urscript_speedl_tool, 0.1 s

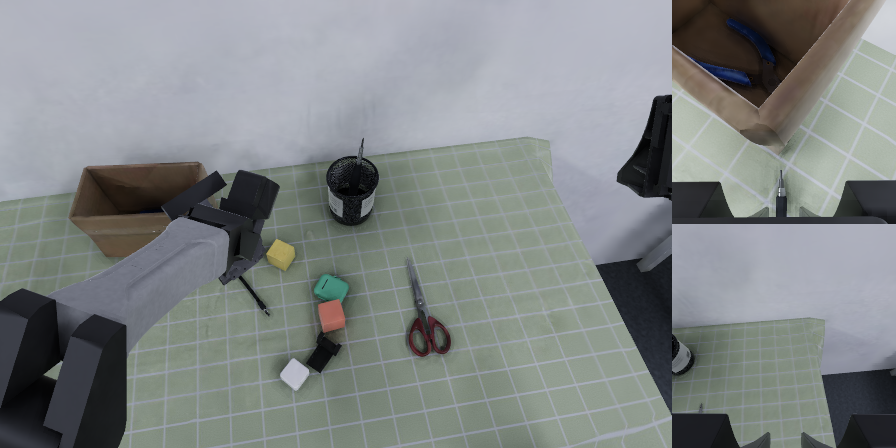R 347 420 328, -6 66 75, 100 2 7, 26. L -172 694 356, -38 80 46, 75 -3 67, 26. Camera 716, 0 85 53, 100 0 0

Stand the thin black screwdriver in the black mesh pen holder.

speedl(in_tool([0.000, 0.000, 0.000, 0.00, 0.00, 0.00]), a=5) # right
rq_move(165) # right
speedl(in_tool([0.005, 0.000, -0.002, 0.00, 0.00, 0.00]), a=5) # left
rq_move(165) # left
